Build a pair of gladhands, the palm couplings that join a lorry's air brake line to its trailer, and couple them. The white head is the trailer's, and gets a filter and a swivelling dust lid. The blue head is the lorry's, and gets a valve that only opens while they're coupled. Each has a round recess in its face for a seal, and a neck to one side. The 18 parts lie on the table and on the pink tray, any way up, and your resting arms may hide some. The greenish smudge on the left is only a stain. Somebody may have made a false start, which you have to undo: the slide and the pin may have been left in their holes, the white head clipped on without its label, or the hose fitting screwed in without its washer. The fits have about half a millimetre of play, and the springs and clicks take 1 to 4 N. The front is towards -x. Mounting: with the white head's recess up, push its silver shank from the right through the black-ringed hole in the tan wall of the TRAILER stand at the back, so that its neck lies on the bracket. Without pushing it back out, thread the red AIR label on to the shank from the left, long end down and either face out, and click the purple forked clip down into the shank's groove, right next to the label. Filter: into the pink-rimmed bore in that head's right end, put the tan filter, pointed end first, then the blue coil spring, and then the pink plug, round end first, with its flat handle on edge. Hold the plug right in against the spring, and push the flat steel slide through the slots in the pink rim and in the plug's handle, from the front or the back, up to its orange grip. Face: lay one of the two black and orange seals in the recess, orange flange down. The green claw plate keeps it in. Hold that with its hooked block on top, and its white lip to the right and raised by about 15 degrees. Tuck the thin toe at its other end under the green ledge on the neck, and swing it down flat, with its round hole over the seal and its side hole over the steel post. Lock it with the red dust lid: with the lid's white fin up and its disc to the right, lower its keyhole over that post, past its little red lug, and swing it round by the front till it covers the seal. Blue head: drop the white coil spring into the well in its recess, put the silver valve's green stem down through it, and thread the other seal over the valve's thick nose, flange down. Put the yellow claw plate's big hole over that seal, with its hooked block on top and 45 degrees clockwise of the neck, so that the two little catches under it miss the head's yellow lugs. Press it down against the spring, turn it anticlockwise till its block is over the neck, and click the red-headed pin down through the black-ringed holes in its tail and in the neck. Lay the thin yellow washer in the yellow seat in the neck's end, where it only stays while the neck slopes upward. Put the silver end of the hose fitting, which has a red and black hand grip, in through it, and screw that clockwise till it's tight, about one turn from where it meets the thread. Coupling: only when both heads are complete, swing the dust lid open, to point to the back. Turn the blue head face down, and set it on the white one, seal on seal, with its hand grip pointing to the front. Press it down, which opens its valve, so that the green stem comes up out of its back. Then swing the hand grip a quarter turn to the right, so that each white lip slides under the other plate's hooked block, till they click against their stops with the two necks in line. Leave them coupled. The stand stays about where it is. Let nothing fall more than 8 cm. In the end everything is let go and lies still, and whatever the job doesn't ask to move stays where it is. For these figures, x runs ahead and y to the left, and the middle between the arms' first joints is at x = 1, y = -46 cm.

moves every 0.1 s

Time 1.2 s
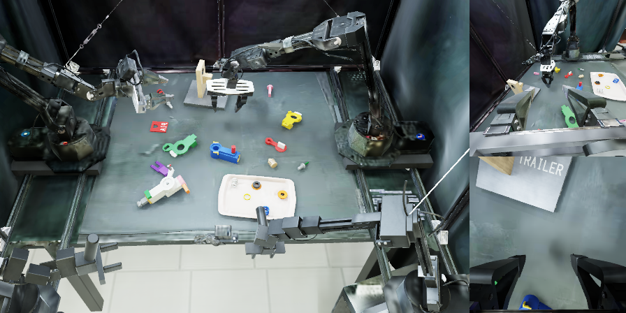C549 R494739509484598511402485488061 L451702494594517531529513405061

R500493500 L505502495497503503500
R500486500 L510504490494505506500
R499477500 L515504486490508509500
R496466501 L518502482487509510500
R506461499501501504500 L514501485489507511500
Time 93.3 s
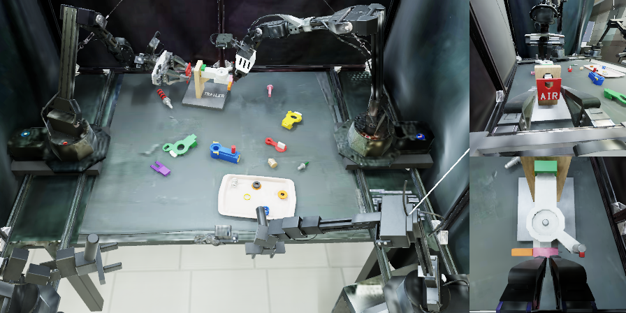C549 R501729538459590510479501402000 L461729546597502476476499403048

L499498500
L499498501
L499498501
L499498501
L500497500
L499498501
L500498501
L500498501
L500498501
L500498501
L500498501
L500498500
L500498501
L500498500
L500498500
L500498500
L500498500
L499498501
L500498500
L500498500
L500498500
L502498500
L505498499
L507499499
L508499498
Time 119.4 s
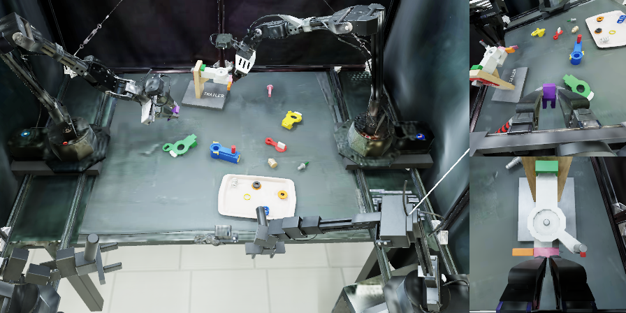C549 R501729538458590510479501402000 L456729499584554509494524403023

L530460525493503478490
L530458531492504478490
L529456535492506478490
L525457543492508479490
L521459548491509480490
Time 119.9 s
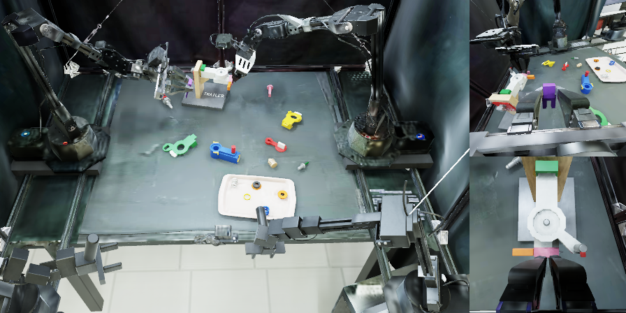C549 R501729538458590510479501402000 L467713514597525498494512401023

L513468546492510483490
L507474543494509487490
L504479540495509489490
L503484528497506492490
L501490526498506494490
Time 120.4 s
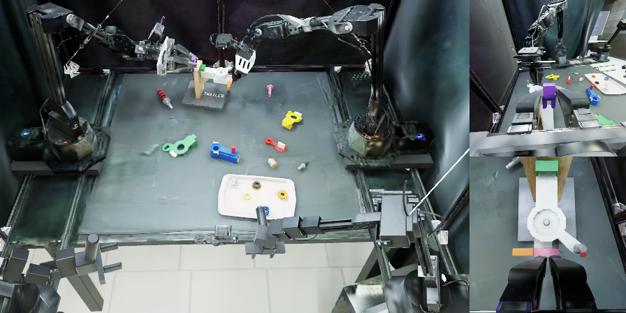C549 R501729538458590510479501402000 L469705531599508486485503401023

L499494525499506495490
L498496526499505496490
L498495524499504496490
L499495519499504496490
L500494515499503496490
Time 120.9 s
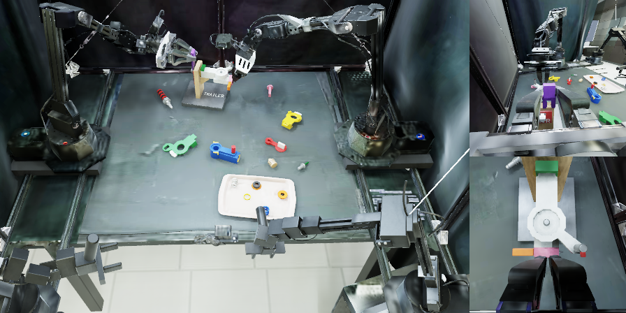C549 R501729538458590510479501402000 L468706541598503479479500402023

L501497511500502497490
L501499507
L502500506
L502500506
L501500506502501498490
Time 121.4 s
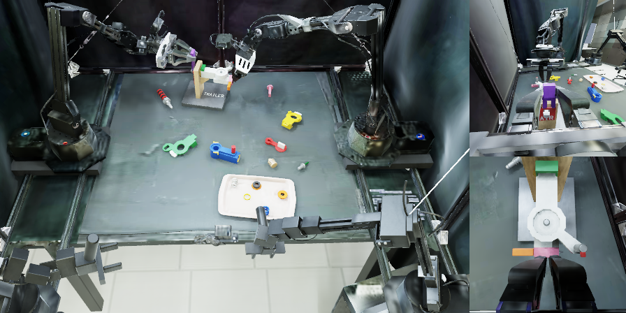C549 R501729538458590510479501402000 L468709543598502478478498402023

L501499505
L502496504
L502493503
L502492502
L502493502
L502493502
L502493502
L503492503
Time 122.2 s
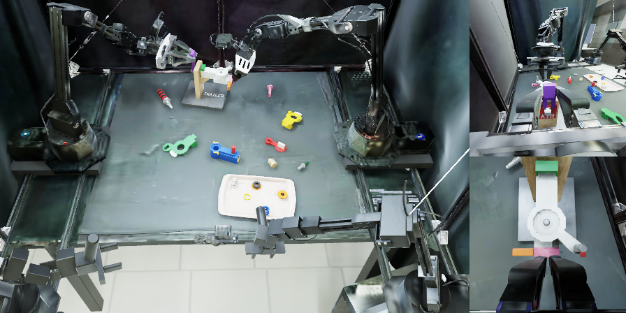C549 R501729538458590510479501402000 L467710544597502478478499403023

L503493502
L502494501
L502494501
L502494501
L502495501
L502495501
L502495501
L502495501
L502495501
L501496500
L501496500
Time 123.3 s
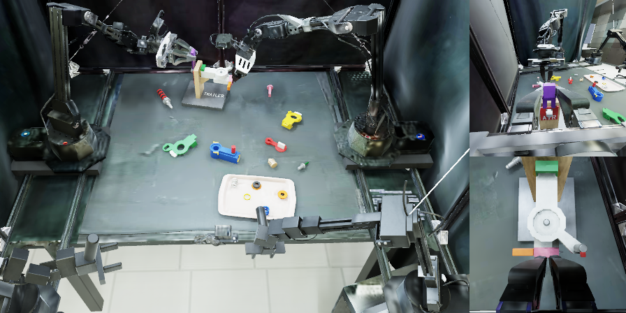C549 R501729538458590510479501402000 L468708545597501478478500403023

L501497500
L501497500
L501497499
L501497499
L500498500
hold
L500498500
L501498499
L501498499
L501498499
L500498500
L500498500
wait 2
L501502500
L500504500
L500506500499500500490
L500509499
L501509499
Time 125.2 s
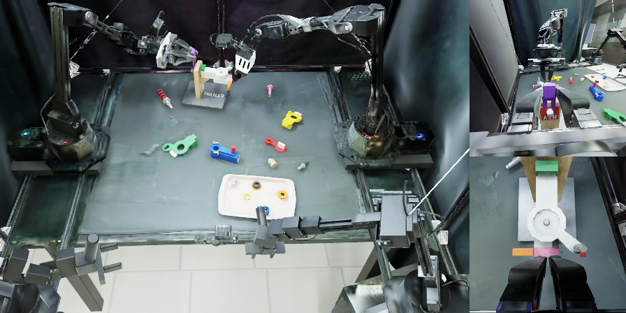C549 R501729538458590510479501402000 L468709545598501478478501403023

L501507499
L500504499
L500503499
L500503499
L500503499
L500503499
L500503499
L500503499
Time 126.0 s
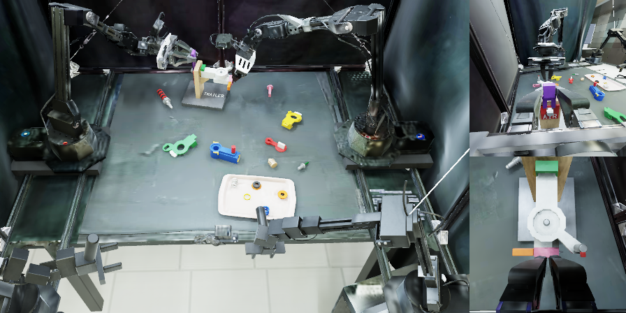C549 R501729538458590510479501402000 L468710545598501478478500402023

L500502499
hold
hold
hold
L500501498
L500501498
L500501498
L500501498
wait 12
L500501500
L500502500
L500503500
L500504500
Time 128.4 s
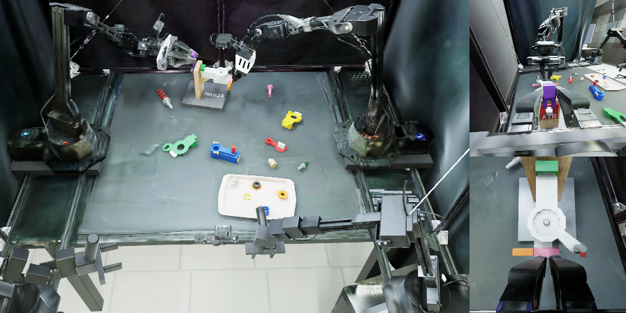C549 R501729538458590510479501402000 L468711544597501478478500403023

L499505500
L499505500
L499506501500501501490
L499505501
L499504501
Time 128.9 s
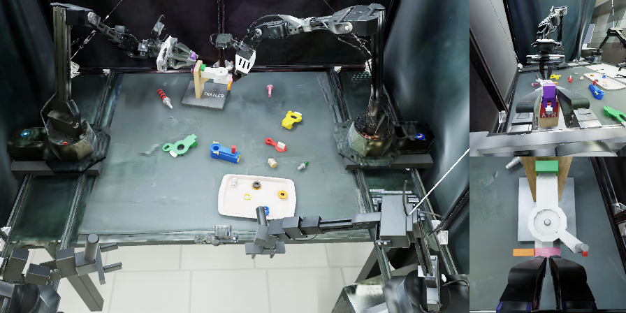C549 R501729538458590510479501402000 L468712544597501477477500403023

L499502502
L500502501
L500502501
L499502502
L500502501
L500502501
L500502501
L499502502
L500502501
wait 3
L500504501
L500507501
L499506501
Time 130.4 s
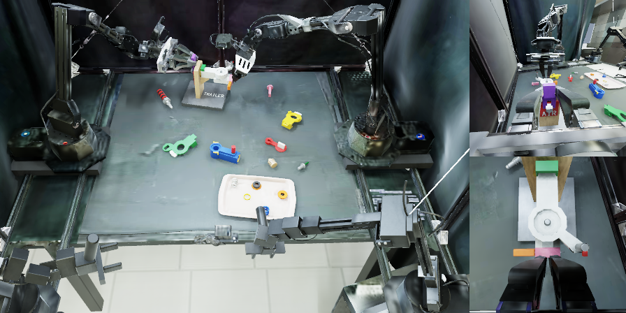C549 R501729538458590510479501402000 L468714544597501477477500403023

L499506501
L500507500500499500490
L500506500
L500506500
L499508500
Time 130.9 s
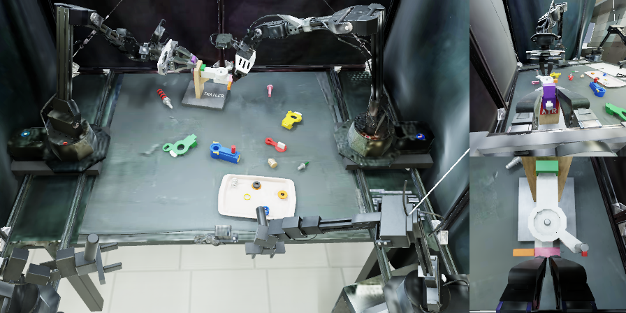C549 R501729538458590510479501402000 L468716544597501477477500403023

L500507499
L500505499
L500503500
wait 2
L500502499
L500502499
L500502499
L500502499
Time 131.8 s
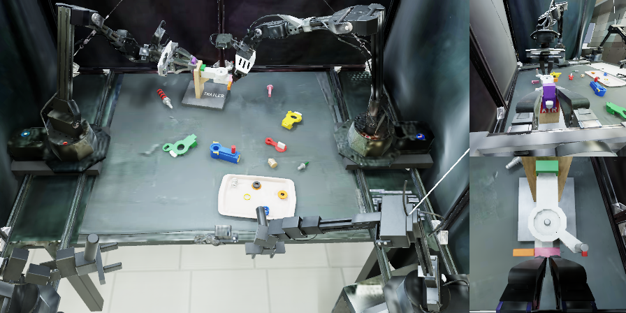C549 R501729538458590510479501402000 L468717544597501477477500403023

L500502499
L500502499
hold
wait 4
R503500499 L500500500500500500521
R506500499 L500500500500500500521
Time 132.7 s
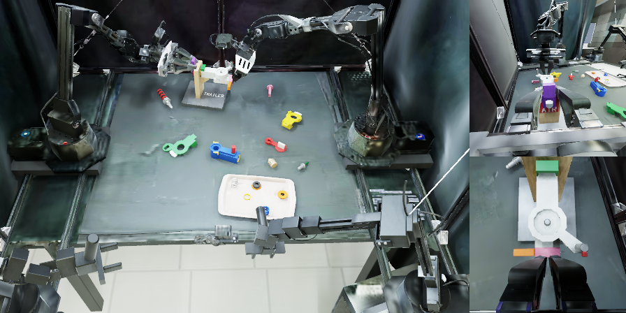C549 R501730538459591510479501402000 L468718544597501478478500403033

R509500498 L500501500500500500518
R510497499
R508496500 L500497501
R505495502 L500497501
R503496503 L500497501
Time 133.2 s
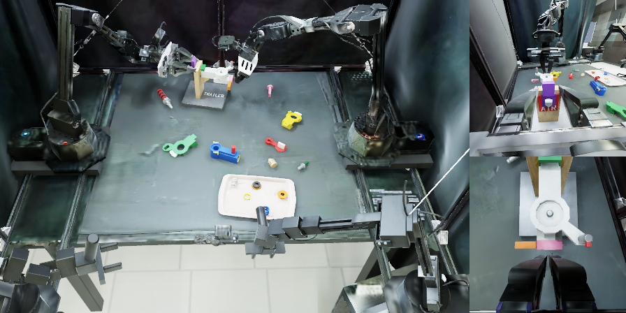C549 R503730537459591509479501402000 L468719544597502478478500403043

R502496502 L500497501
R502497502 L500497501
R502498501 L500497501
R502498501 L500497501
R502498501 L500497501
R502498501
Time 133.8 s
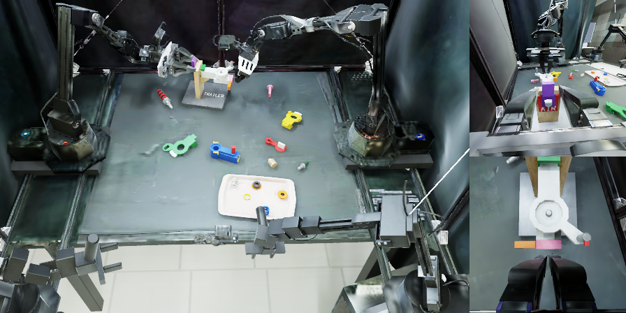C549 R503730537459591510479501402000 L468718544597501478478500403043

R502498501 L501498501
R502498501
R501497501
R501498501
R501498501
R502499501
R502499501
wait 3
R506496497 L495499501
R511492495 L489500502
R517493483499504500540 L486500503
R520498472498508499540 L485500504
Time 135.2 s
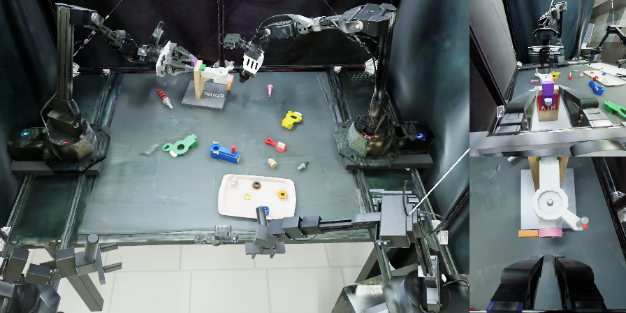C549 R508728534459590511475500403019 L466718545597500477477500403043

R520501464498509498532 L485501503
R511501471500504498512 L489501501
R509505471500504498500 L490500500
R511508468499508498500 L489499499
R512510461499509497500 L487498500500499501500
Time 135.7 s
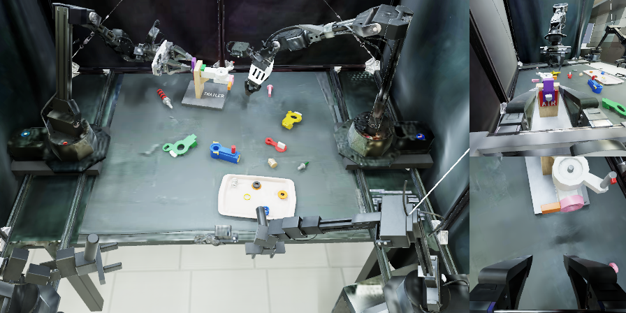C549 R514728521462591514461498408041 L462717546597500477477501403043

R508508471500505497500 L489499500
R508508472500504497500 L497489498503497505485
R511510469499507497500 L506480495505495508485
R512511461499509497500 L511473492507495510491
R508509470500504498500 L510482491504497507500
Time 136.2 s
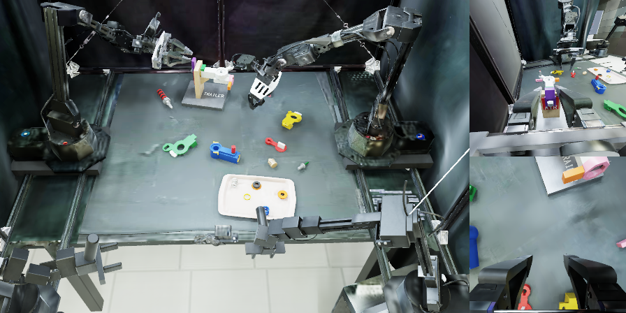C549 R518731507466593516450497413041 L464710545598509482481506402029

R509509471500504497500 L514483492503495507500
R512510469500507497500 L518481493502492508500
R513511461499508496500 L524476491503490509500
R510510471500504496500 L517484492502493507500
R511510473500505496500 L514485494501491506500
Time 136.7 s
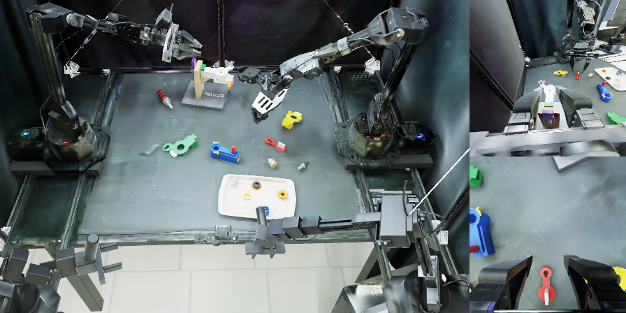C549 R522733494470594518440497420041 L472701542598520492490509401029

R513511470500508496500 L513482498500488505500
R515512461500508496500 L517477496500486505500
R511510471500503497500 L513485494500490503500
R511509473500504497500 L511486496499490502500
R513511471500508496500 L509486499497488502500
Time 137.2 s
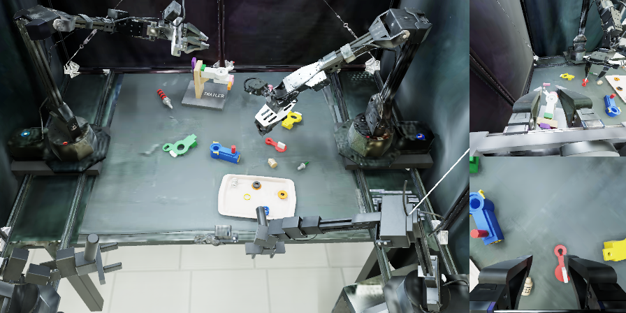C549 R527736481475595519429496429041 L479692540596525508506509401029

R515513462500508495500 L511482499497485502500
R512511473501504496500 L509487498498490502500
R513513474501505495500 L508488500498490501500
R514515471501508495500 L507488503497488500500
R516517463501508494500 L508485502496486500500
